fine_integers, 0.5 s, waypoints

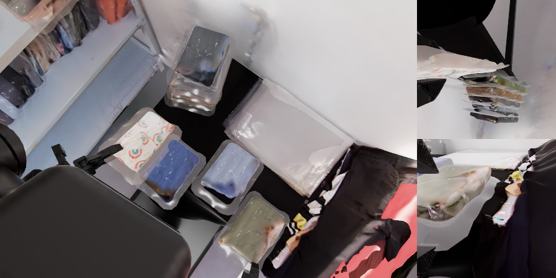R 51 -360 38, 81 25 -53, -51 -16 -85, 94. L 88 306 92, 91 -31 -28, 30 -1 96, 24. Camera 194 -49 1044, 14 11 -98, 60 -80 0
5138,-36004,3835,-17973,13163,-7275,9383,8840,30610,9193,15226,11982,7913,2375

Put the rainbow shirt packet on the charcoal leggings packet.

5310,-35811,3839,-17947,13147,-7255,9409,19261,29538,25725,14712,12674,8516,1041
